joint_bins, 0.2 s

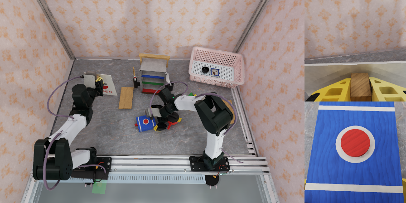R joints 35 109 58 -24 -37 -65, 239 -13 23, -17 62 -77, 96 27 0, 93. L joints 3 67 30 29 7 1, 385 281 230, 98 -13 -15, -13 -99 0, 18. Camera -165 -1 939, 50 -1 -86, 0 -100 1

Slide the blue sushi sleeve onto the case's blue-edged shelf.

128 129 128 128 128 128 231 128 128 128 128 128 128 0
